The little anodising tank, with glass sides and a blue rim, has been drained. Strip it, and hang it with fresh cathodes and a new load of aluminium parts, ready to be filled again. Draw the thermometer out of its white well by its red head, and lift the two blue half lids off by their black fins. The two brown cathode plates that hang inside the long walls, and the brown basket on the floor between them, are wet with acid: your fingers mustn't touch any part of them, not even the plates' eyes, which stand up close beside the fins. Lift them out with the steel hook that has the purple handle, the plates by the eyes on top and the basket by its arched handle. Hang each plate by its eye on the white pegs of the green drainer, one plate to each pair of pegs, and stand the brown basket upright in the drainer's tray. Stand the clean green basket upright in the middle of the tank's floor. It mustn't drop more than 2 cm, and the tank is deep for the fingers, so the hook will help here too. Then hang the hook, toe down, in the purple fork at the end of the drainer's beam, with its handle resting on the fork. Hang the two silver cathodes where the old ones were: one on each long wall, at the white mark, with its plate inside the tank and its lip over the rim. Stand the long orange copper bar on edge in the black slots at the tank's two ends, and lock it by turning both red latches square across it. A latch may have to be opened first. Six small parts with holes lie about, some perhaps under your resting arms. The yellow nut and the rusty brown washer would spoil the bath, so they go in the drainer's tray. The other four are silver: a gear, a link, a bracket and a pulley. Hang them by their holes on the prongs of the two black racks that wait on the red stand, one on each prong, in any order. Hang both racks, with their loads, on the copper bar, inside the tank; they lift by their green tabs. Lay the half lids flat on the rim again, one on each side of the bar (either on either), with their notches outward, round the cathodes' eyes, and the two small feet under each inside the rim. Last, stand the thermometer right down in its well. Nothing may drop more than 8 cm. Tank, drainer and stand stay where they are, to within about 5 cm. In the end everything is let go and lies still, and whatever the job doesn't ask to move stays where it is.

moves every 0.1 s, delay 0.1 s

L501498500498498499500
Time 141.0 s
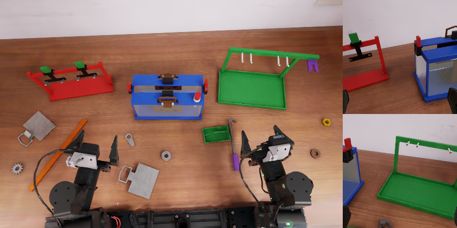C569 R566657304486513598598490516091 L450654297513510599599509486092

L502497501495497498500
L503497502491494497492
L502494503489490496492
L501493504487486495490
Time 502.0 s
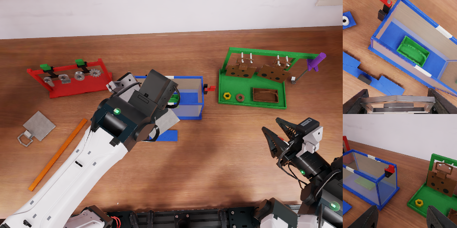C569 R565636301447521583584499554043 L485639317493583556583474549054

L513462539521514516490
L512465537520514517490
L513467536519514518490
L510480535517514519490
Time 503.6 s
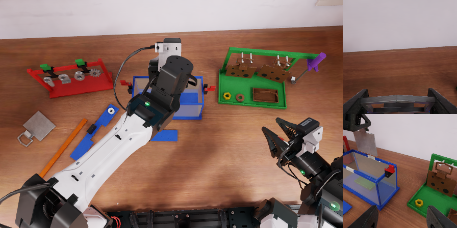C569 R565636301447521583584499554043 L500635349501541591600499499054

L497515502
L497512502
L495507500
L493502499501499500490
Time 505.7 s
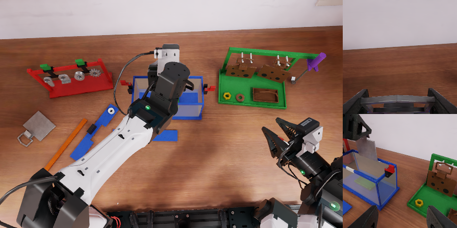C569 R565636301447521583584499554043 L499642350501541591600500499054

L501542505497500502490
L500535503497500502490
L500532503497500502490
L500527505
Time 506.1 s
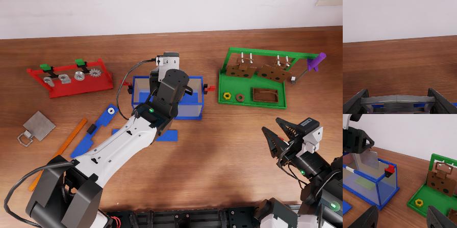C569 R565636301447521583584499554043 L499651351500542591600501500054

L501526504
L500527503497501502490
L501523503497501502490
L501519503
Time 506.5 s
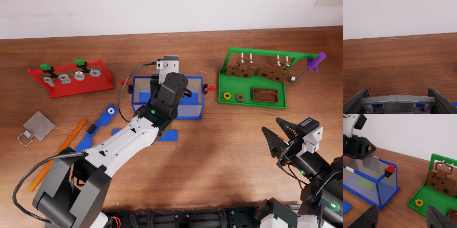C569 R565636301447521583584499554043 L498657352499542591600502500054

L500507502500501500490
L499497500501500499490
L499497500
L500497500
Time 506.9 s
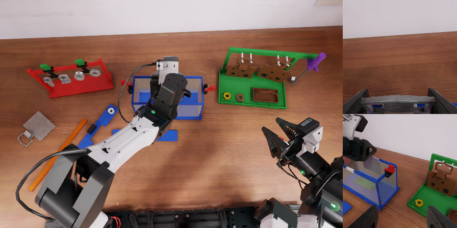C569 R565636301447521583584499554043 L498658353499542591600502500054

L500497500
L500497500
L500497500
L500497500
L500497500
L500497500
L500497500
L500497500
L500497500
L500497500
L500497500
L502508502499500499490
L503517505
L503520505498500499490
L502526503497500500490
L502531501496500501490
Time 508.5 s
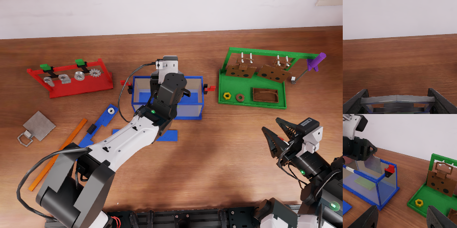C569 R565636301447521583584499554043 L498659354500541591600500500054

L502530500497500501490
L502531499497500501490
L501519499498500501490
L499507499500500501490
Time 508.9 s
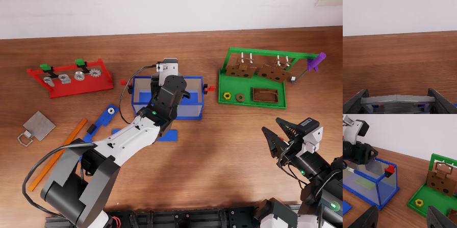C569 R565636301447521583584499554043 L499662354500541591600500500054

L499505499
L499505499
L499505499
L499505500
